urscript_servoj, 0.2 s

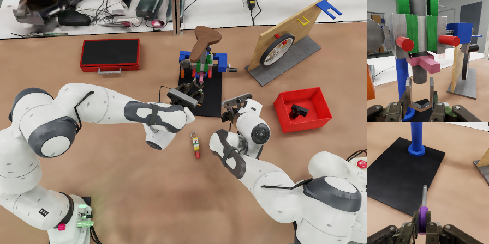R joints -40 -43 106 -149 99 177 -37, 385 -216 141, 65 9 -75, 26 -96 12, 15. L joints -34 28 -26 -119 149 128 -150, 476 -68 227, 82 -55 -16, -56 -83 0, 39. Camera -164 24 1267, 41 -2 -91, -6 -100 -1
servoj([-0.6990, -0.7462, 1.8530, -2.6047, 1.7225, 3.0850, -0.6516]) # right
rq_move(212) # right
servoj([-0.5887, 0.4834, -0.4529, -2.0716, 2.6052, 2.2362, -2.6248]) # left
rq_move(143) # left

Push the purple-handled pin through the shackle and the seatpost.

servoj([-0.6570, -0.8083, 1.7991, -2.5865, 1.7790, 3.0529, -0.8440]) # right
rq_move(254) # right
rq_move(255) # left
